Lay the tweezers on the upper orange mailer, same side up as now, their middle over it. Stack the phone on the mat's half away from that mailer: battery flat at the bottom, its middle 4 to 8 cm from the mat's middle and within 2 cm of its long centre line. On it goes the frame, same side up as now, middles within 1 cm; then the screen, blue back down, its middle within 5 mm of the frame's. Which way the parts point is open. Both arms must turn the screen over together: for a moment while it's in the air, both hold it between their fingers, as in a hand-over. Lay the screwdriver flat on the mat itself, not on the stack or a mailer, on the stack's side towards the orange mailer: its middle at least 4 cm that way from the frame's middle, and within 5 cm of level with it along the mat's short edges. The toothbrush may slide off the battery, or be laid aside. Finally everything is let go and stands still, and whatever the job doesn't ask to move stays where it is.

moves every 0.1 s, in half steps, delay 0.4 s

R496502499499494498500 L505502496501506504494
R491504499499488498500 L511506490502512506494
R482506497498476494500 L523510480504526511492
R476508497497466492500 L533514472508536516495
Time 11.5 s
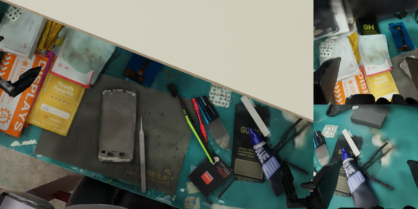C581 R569697251494560580600506503082e543676187 L440674299552557563578498438082e418673242

R472508497497460491500 L540514468508542518492
R472510497497460491500 L542514469508544518494
R472510497497458491500 L542514467506546517492e482480478
R472510497497458491500 L544516467506546517495e479474482
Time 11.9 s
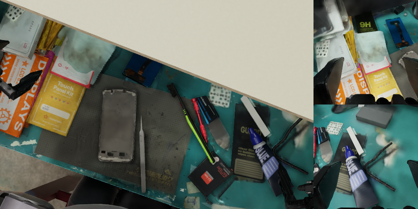C581 R566698251484561578598503518082e544675186 L444676296556561556568504427071e417673239

R472510497497458491500 L544514467505548515492
R470510497499458490500 L544512469506546513494
R471510495499458490500 L542514467505546515492
R471510495497460491500 L539516466505546515495
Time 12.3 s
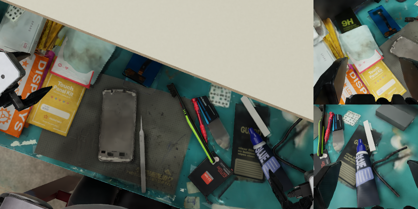C581 R562700251470563572592499539082e546673185 L449679290561566544549512414062e415672236

R471510495497460491500 L537516465505546515493e485472505
R472510497497458491500e527476510 L535518465505546515494e484468508
R473510494497458491500e529472511 L539516466504546513492
R471510495498458494500 L542516467504546511494
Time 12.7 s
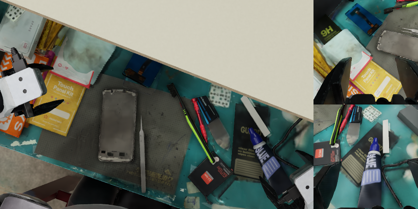C581 R557701250457566562579495561082e549670187 L456682285566570528522517404052e413668236

R468508498499460496500 L540516468504546513492
R471508495497460492500 L537518467502546514495
R475510494497460491500e523478520 L535518465502544514492e499468534
R475512494497458491500e524474522 L535520465502544514494e500466538
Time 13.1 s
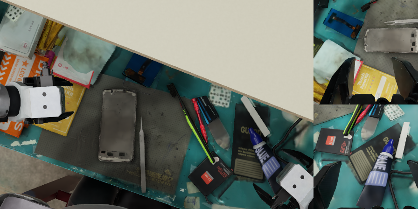C581 R553703250448571548561492579082e553667189 L462685279564576511494520402043e411663238

R471510495498458494500 L538520462502546512492
R467510496499460496500 L540520462501546508495
R473512494497460492500 L537522458501546510495
R475512494499460490500e516482529 L535526459502544512500
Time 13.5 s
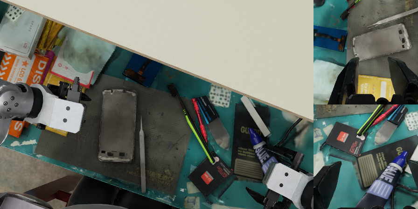C581 R548705249442575531538491592082e556666193 L468689274557582497465520409033e412660245

R475514494499460492500e518480530 L534528457503546516500
R472512492498460494500 L532530458503544516500
R471512495499460496500 L531532460504542518500
R475514494497460492500 L529534461505542522500e554512554
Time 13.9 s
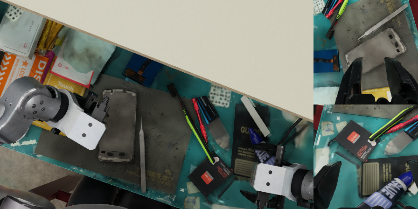C581 R543707249439578516513490599082e558664198 L476691269549585484440520423026e415658253

R477516493497460491500e507494535 L529536465509540522500e561506556
R479516494497460491500e509488539 L522540465513538525500
R479516492497460491500 L519542468516536524500
R477518493496460493500 L519542475522534522500
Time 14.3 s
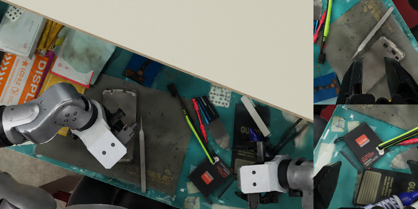C581 R538709249440580500487490599082e560663204 L483696262536590475420516443025e424662263

R479518492497460492500 L517542482528532520500e573496535
R484516495497464491500e498496539 L515538489527528517500e571488531
R491510497497474492500e504486532 L506528494521520512500
R493508498498480494500 L506526492514516510500
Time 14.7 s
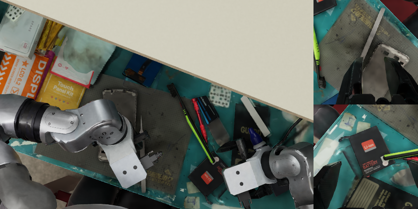C581 R533711248446583484462493592082e561662211 L488702256518596477407509465025e436663271

R491508497497484497500 L509520497515516506500
R492506503499484496500 L513516500514516504500e542484513
R495504504501486496500e502486525 L509512501514512504500e540480514
R497504503501488497500e506478523 L508512497510510505500
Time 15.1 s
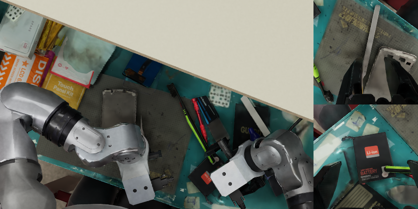C581 R531713247455585473445497583082e560663216 L489708254506599487402503480025e446663275

R494504500499488498500 L506514494508510504500
R489504499498490501500 L508510499509510501500
R493502504499490498500 L511508503511510501500
R498500507502494499500e501488516 L512504504508506499500e525486506
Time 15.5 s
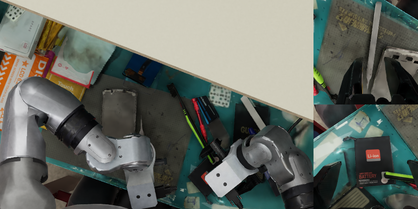C581 R529715247460586468436499577082e560662220 L491712252501600494401500490025e453662276

R501498508e502486512 L510500505506504498500e519484506
R501496504 L503498503
R497496505 L504496499
R498494507 L506494500
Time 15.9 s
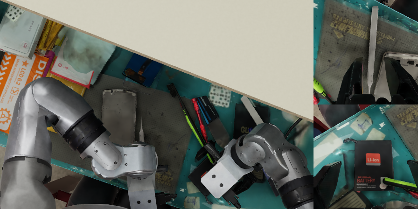C581 R528716247463586465432500573082e560661222 L492713252500600498400500495025e456662276

R498496507 L507494502
R500496506 L504496501
R499498504 L502496499
L502498499
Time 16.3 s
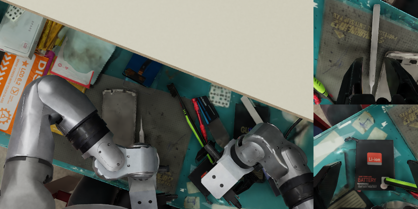C581 R528716247463586465432500573082e560660223 L492714252499600499400499494025e458661277

hold
hold
hold
R500502500 L500502500
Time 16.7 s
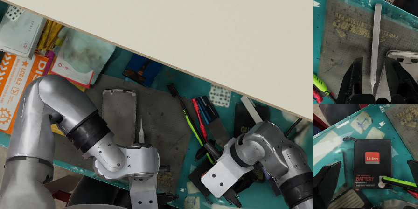C581 R528715247462586466432499574082e560660223 L492713252500600499400500495025e458660277

R500506500 L500504500
R499512498 L497510497
R499518496 L494514496
R498522494497500499500e497498509 L494520494
R498524494e497498511 L494520494
R502526493 L494524496
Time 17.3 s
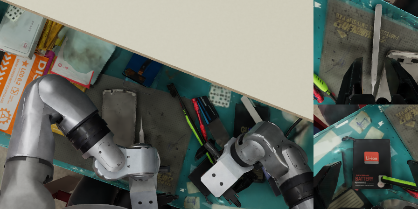C581 R528716248462586467433499574082e560660223 L492713252500600499400500495025e458661277

R499528492 L497528497
R501524496 L497528499
R502522493 L497526499
R502516493 L499518498
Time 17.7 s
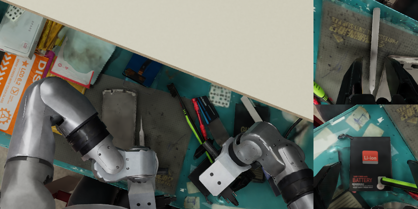C581 R527720248462586467433499574082e559660225 L491717251500600499400500495025e457662276

R502512493 L499514498
R502508493 L499508498
R500506494 L497506497
R500504494499498498464 L497504497498502501475
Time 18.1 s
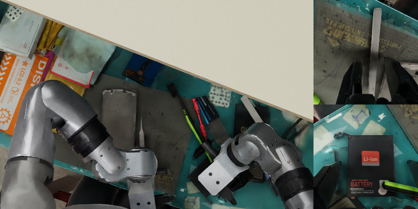C581 R527722248462586467433499574082e558661225 L491720251500600499400500494025e457664275

R500504494499498498464 L499504496498502501475
R500504494497498499478 L497504497499502503489
R501504496498500501486 L497504497501500502492
R501504496498500501486 L497502499501500502492
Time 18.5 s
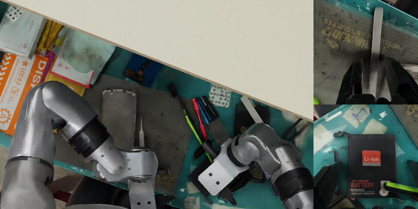C581 R528723248462586467433499574064e558662225 L491721251501600499400501495010e457664275

R501502496498500501486 L497502499500500500493
R502500493 L497498499
R501498491 L499492498
R510492478 L499482498
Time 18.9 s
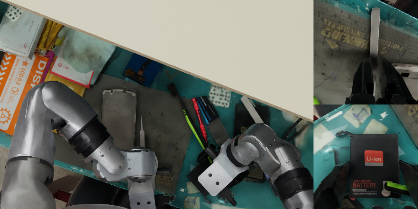C581 R527723248462586466432499574060e558662225 L491721251500600499400500495008e457664275

R515488468 L499472498
R510488478 L503476501
R503476489 L502472499
R501462491 L501466502
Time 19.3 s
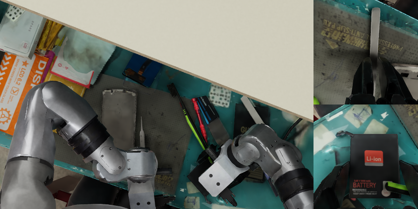C581 R528723246462586466433500574060e559661224 L491720251500600498400500496008e457664275

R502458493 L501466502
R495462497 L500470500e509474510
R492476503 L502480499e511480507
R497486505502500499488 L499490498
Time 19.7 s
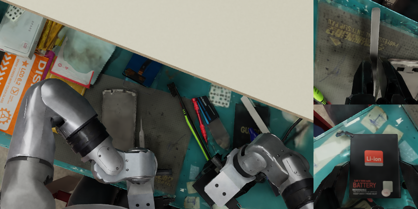C581 R531719242463586466433501574060e561658221 L491716251501600499400500496008e458662276

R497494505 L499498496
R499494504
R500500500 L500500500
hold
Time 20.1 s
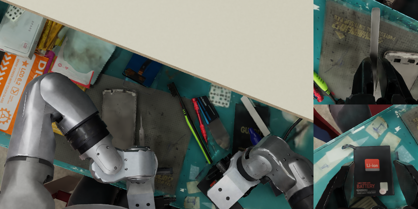C581 R531715241462586465433500574046e563656219 L491712251500600499400500495008e459659277

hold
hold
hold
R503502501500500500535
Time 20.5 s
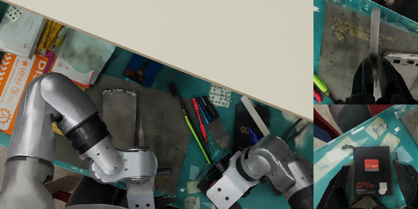C581 R530715241463586465433500574046e563655219 L491713251501600499400501495008e459659277

R503504501498498501535
R506508504498498501522
R506512504500496500505
R508514506
R508516504500496500500
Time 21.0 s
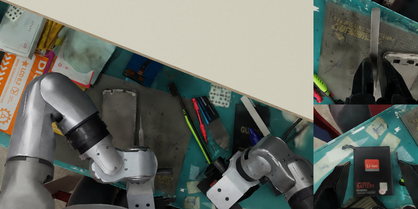C581 R531716241462586465432500574078e562656219 L491712251501600499400500496008e459659277

R508520504
R508522504500496500500
R504526501
R504528499
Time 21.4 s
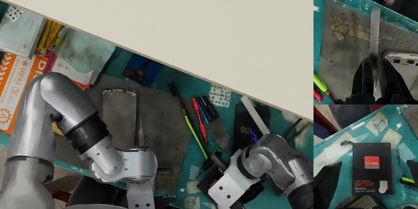C581 R531717242463586465431500573081e562657220 L491712251501600499400500496008e459659277

R503522497
R503516497
R501508496
R499504496
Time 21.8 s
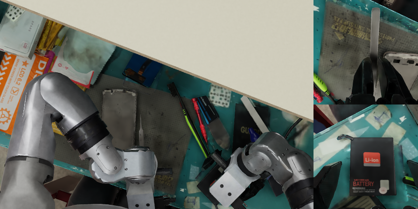C581 R532721243463586465430499572081e560659222 L491712251501600499400500496008e459659277

R501502496497500499465
R501502496497498499465
R499502496497498499478
R499502498498500501486
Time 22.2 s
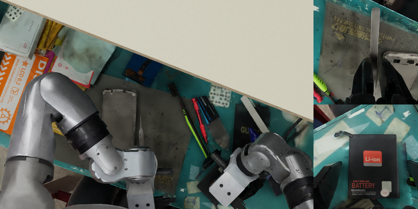C581 R532723243463586465430499572081e560660222 L491712251501600499400500496008e459659277

R499502498500500500486
R499502498500500500486
R499496498
R499490498
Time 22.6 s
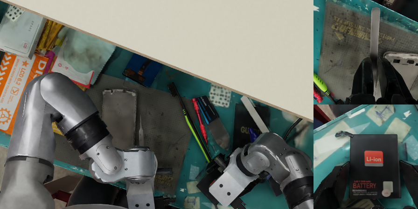C581 R532723243464586465430500571060e560660222 L491712251501600499400500496008e459659277

R499472498
R499456503
R497454505
R495458510
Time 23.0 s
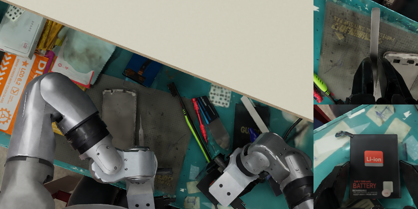C581 R532723243464586464430500571060e560660222 L491712251501600499400500496008e459659277

R494474508
R497484509e504484505
R499492509e502488506
R499494504
